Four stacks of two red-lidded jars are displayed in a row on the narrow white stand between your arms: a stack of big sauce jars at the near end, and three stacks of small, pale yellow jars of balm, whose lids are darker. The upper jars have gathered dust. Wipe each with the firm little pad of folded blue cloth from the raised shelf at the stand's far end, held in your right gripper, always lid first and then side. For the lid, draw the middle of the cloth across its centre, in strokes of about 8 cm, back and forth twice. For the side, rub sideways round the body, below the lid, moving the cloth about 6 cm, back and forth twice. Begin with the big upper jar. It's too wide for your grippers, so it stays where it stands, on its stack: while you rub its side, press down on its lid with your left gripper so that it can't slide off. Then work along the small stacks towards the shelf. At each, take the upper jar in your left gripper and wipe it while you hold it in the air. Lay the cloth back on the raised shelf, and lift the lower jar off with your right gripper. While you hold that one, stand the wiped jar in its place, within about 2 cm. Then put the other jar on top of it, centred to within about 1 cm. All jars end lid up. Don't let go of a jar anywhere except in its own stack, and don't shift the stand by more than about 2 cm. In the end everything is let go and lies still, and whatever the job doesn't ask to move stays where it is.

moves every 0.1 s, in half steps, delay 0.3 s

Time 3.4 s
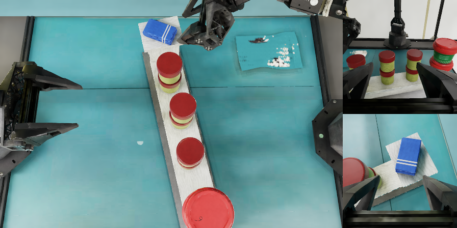C573 R505647343432573508516505599065 L458624290600502499499499400065

R494468499502500509500
R494468499502500509500
R494468499502500506500
R496470501502502506500
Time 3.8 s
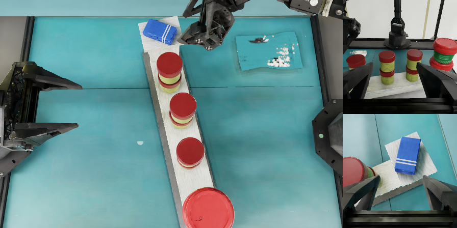C573 R505647343432573507516505599065 L458624290600502499499499400065

R496468501504502507500
R494468499502502509500
R494468499501500507500
R495468497501500507500
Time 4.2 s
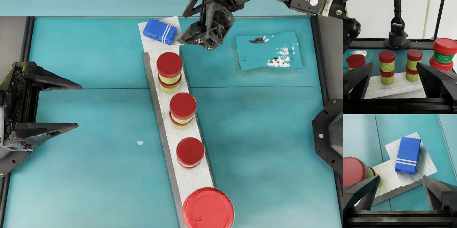C573 R505647343432573508516505599065 L458624290600502499499499400065

R496470498501500507500
R494468499502500509500
R494468499502500506500
R496470501502502506500
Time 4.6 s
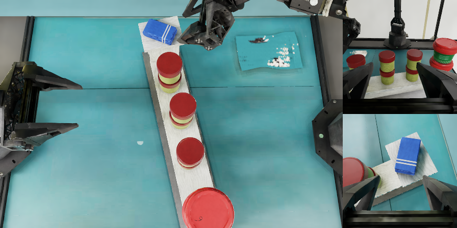C573 R505647343432573507516505599065 L458624290600502499499499400065

R496470501502502506500
R494470499501502507500
R494468499502500509500
R484472503502500509500
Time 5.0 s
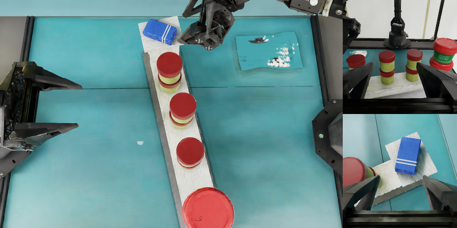C573 R505647343432573507516505599065 L458624290600502499499499400065

R477478506504502507500
R459486513504502507500
R443492516504500507500
R441496513502498506500
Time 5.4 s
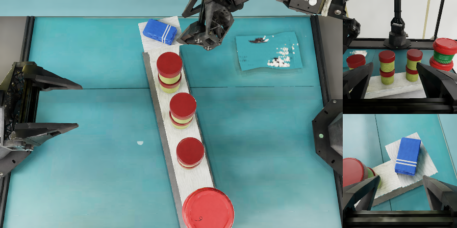C573 R504648344432573508517505599065 L458624290600502499499499400065

R444496508502498509500
R457496505502500509500
R464496501502500509500
R472492497504498507500
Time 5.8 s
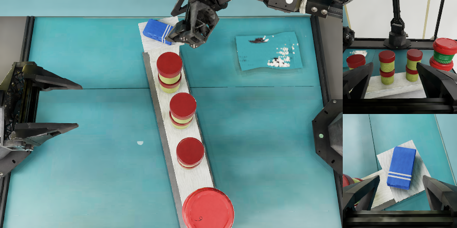C573 R496654348433574508517505598065 L458624290600502499499499400065

R476488496505498509500
R481476495503498510460
R486468493502500509460
R488466492501500507474
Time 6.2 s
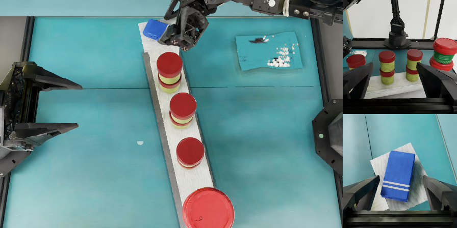C573 R493659349433573508517504598058 L458624290600502499499499400065

R488464492504498507486
R489462493504500507486
R489462493502500509486
R491450492501498507490
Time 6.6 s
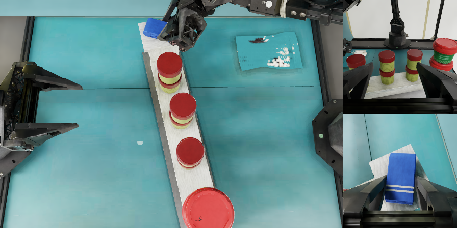C573 R493659349432573508517505598039 L458624290600502499499499400065

R492438491501498507490
R497412490504500507490
R501386492505500509490
R503368487505498512490
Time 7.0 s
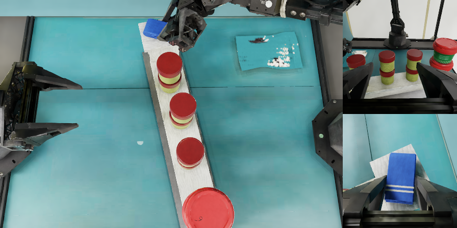C573 R493658348433574507517506598039 L458624290600502499499499400065

R504362486506498513490
R509370477506496513490
R516374466506494511490
R523394450506492511490
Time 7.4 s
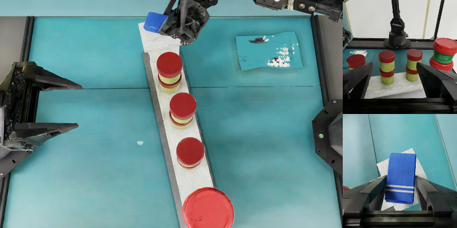C573 R495646347433574507516506599039 L458624290600502499499499400065

R528410433505488512490
R529432419505486512490 L509502490500502500460
R532454414502484509490 L519504479500506500460
R534460412502484509490 L535506458500512500474
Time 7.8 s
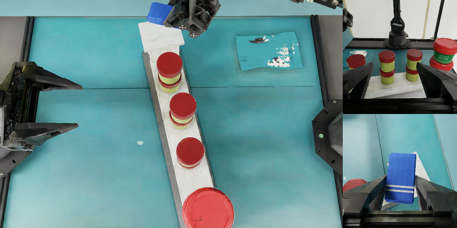C573 R498636342432573506513504599039 L458624290600502499499499400065

R535462414502484509490 L545504445500516500493
R532464414502484509490 L553500438500516500500
R533466415502484509490 L555494438500516497500
R533470415502484509490 L554492437500516497500
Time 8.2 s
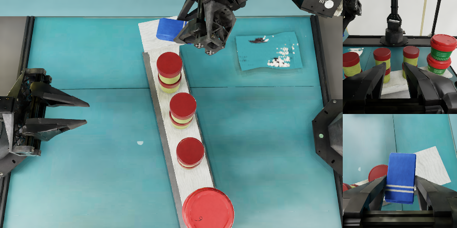C573 R504634329431573500504504600039 L463628284600505495495499400025

R535470417502484509490 L554492437500516497500
R535472417502484509490 L553490435499518496500
R535474417501486507490 L554490437499518496500
R535476417502484506490 L554490437502518496500
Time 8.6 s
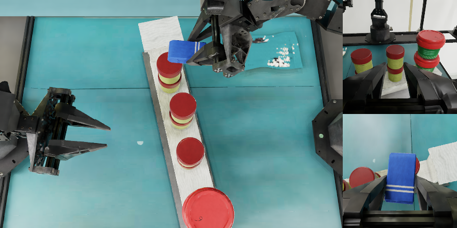C573 R510632315431572494494503600039 L474632273598508485485499401025

R535478417502484506490 L554488434501518494500
R536478418501486507490 L553488433501518494500
R537480420499486506490 L553486433499518496500
R536482421499486506490 L542482444499516496500
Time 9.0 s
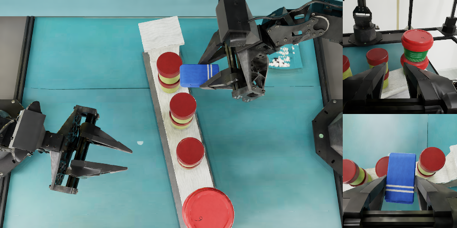C573 R516631302431571489485501599039 L484635263596510475475499403025

R536484421499484506490 L533480455499512493500
R536484418499484506490 L518476472499508493500
R536484421499486506490 L506474482499504493500
R536484421501486504490 L502472490499502493500
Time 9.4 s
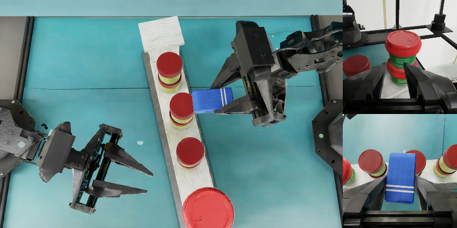C573 R522631289431571483477501597039 L491637255594512468468499405025

R537486422501484504490 L501472492496502493500
R537486422499484506490 L501472492498502491500
R537488422499484506490 L498472491499502493500
R534486422499486506490 L498472491499502493500
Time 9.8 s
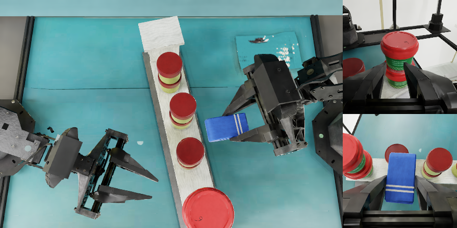C573 R528630276433570478468500595039 L492637255594512468468499405025

R531488428501486504490 L499472493499502493500
R523490450500490503490 L499470493499502493500
R514492457500492503490 L499470493499502493500
R505492462 L499470493498502491500
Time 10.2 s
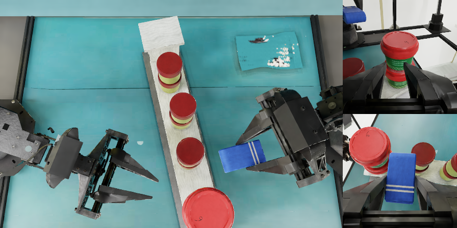C573 R533630264434570473461499592039 L492637255594512468468499405025

R504492458 L499468493498502491500
R502492462498496504490 L499470493498502491500
R500488469497496505490 L499470493499502493500
R497488474498496504490 L498472491499502493500
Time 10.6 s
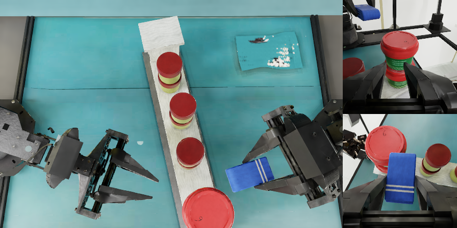C573 R534630259435570472459499591039 L492637255594512468468499405025

R495488475 L498470491499502493500
R494486477 L499470493498502491500
R492480475497500505490 L499470493498504491500
R492480478495500507490 L499470493498502491500
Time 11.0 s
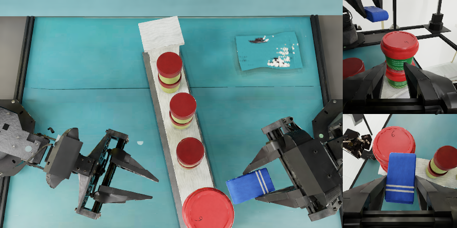C573 R534632255436571471458498591039 L492637255594512468468499405025

R494478484495498507490 L499472493499502493500
R495478488497498505490 L499472496499502493500
R498478491497498505490 L499472496499502493500
R498478491497498505490 L501472494498502494500
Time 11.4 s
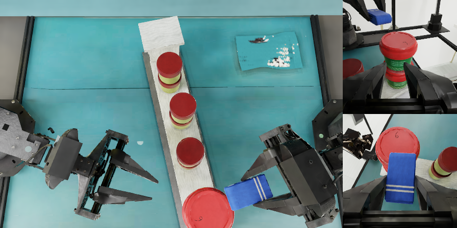C573 R533632253436571471458498591039 L492637254594511468467499405025

R498478491497500505490 L499472496498502494500
R498476491497500505490 L499470496498500491500
R498478491497498505490 L500470497498500491500
R500478490497498505490 L500470497498500491500
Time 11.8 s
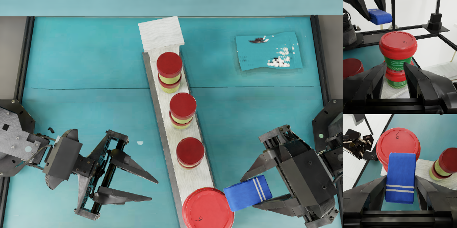C573 R533632253436571471458498591039 L491637254594512467467499406025

R498478491497498505490 L499472496499502493500
R498478491497498505490 L499472496498502494500
R498478491497498505490 L499472493499502493500
R498478491497498505490 L499470496498502491500
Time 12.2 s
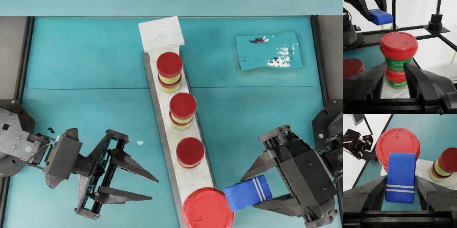C573 R533632253435571472458498591039 L492637254594511467467499405025

R498478491497498505490 L499470496496502493500
R493482488497498505490 L499472496498502494500
R490488485495500504490 L500472497499500493500
R485492482497500505490 L500470497498500491500
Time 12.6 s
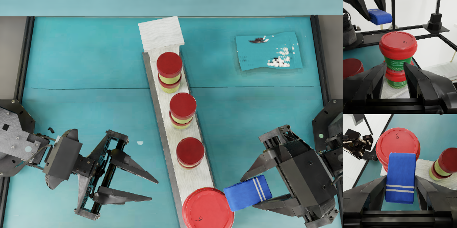C573 R533632253436571471458498591039 L491637254594511467467499406025

R482496478495498507490 L500470497498500491500
R480498475495498507490 L499470496498502491500
R481500477497498505490 L499472496499502493500
R484502477 L499472496499502493500
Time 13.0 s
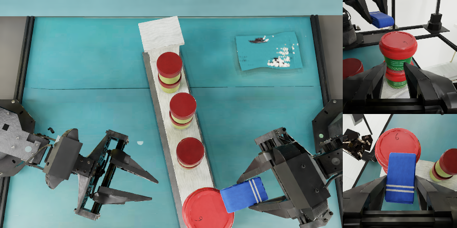C573 R530635251435571471458498591039 L492637254594511467467499406025

R486498480 L499472496498500494500
R483490483495500504490 L500472497498500494500
R482484481495500504490 L500472497499500493500
R465480474495500504490 L499470496498502491500
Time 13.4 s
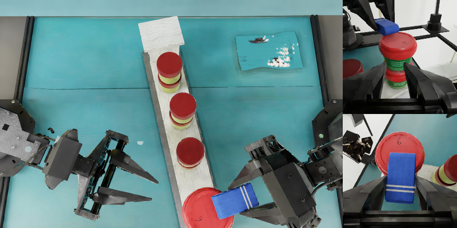C573 R528638249435571471457498590039 L492637254594512467467499406025

R450478468495500504490 L501470494498502491500
R441478463497498505490 L499470493499502493500
R434476461497498505490 L499474496498502494500
R435476463497500505490 L499472496498502494500
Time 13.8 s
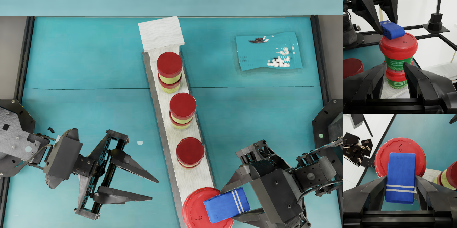C573 R523638246436571471458498591039 L492637254594511467467499406025

R438476463497500505490 L499470496498500491500
R454474470497498505490 L500472497499500493500
R468474477497498505490 L500470497498500491500
R493474488497498505490 L499470496498502491500
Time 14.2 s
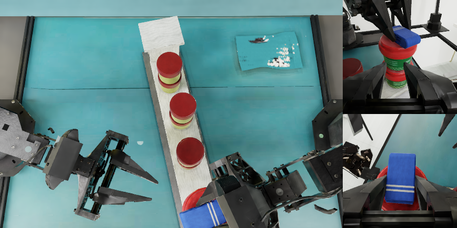C573 R511638241436571471458498591039 L491637254594512467467499406025

R507476496497500505490 L501470494499502493500
R529474507497500505490 L499472493499502493500
R548476514497500505490 L499472496498502494500
R565476522497500505490 L499472496498502494500
